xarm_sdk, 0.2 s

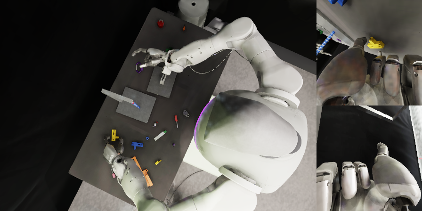R 581 -131 186, 55 84 3, -71 44 54, 93, tips -67 -32 200, -70 -143 201, -29 -70 100, -9 -76 95, 8 -85 85. L 535 318 25, 21 -46 -86, 91 42 0, 57, tips -52 65 197, -51 133 197, -23 78 97, -4 79 90, 17 85 83. Camera 347 107 1089, 4 -9 -100, -90 -44 0
right.set_servo_cartesian([581.2, -130.5, 186.3, 87.1, 56.9, 144.5])
right.set_gripper_position(850)
right.move_thumb(-66.8, -32.5, 200.2)
right.move_index(-69.6, -143.1, 200.7)
right.move_middle(-29.2, -70.3, 100.1)
right.move_ring(-9.1, -75.6, 95.2)
right.move_little(8.4, -85.1, 84.8)
left.set_servo_cartesian([534.7, 317.9, 25.0, -179.8, 30.1, 114.9])
left.set_gripper_position(492)
left.move_thumb(-52.0, 64.7, 197.2)
left.move_index(-51.4, 132.7, 197.3)
left.move_middle(-23.5, 77.7, 97.1)
left.move_ring(-3.7, 78.7, 90.5)
left.move_little(16.5, 85.3, 83.2)

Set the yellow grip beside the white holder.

left.set_servo_cartesian([534.4, 316.5, 22.2, -179.7, 30.1, 114.9])
